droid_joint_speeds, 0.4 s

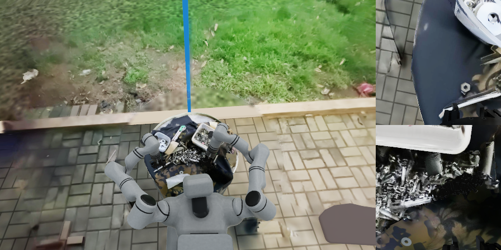R joints 67 91 -108 -78 -94 -105 270, 280 -52 70, -22 23 -95, -47 -87 -11, 33. L joints -49 -81 106 96 109 109 -245, 316 221 36, 0 0 -100, 25 -97 0, 34. Camera -166 46 1204, 56 -1 -83, -4 -100 -2

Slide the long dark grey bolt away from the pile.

[-0.13, -0.09, -0.20, -0.55, -0.23, -0.02, -0.05, 0.47, 0.00, 0.00, 0.00, 0.00, 0.00, 0.00, 0.00, 0.47]
